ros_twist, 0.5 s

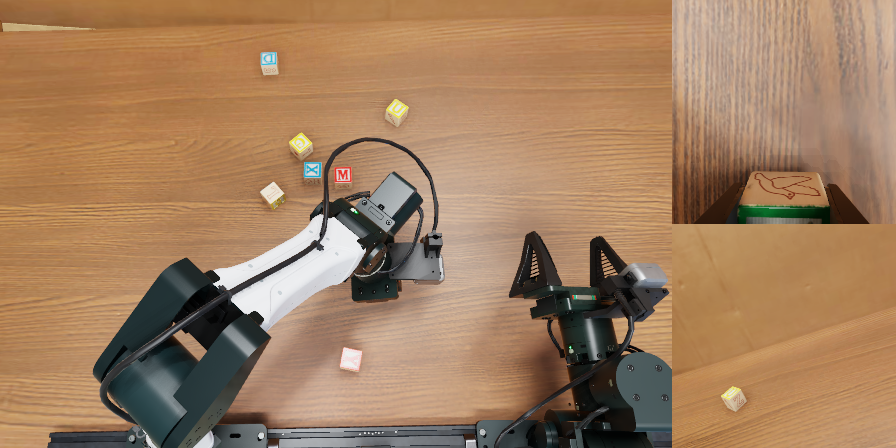R 244 -244 196, 100 3 -1, 3 -94 -33, 97. L 243 -33 27, -3 -31 -95, -100 0 3, 29. Camera 68 36 788, 33 1 -94, -1 -100 -2

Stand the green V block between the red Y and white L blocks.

right_twist: {linear: {x: 0.000, y: 0.000, z: 0.000}, angular: {x: 0.00, y: 0.00, z: 0.00}}
right_gripper: {position: 0.097}
left_twist: {linear: {x: 0.002, y: -0.001, z: -0.008}, angular: {x: 0.01, y: 0.00, z: 0.00}}
left_gripper: {position: 0.066}
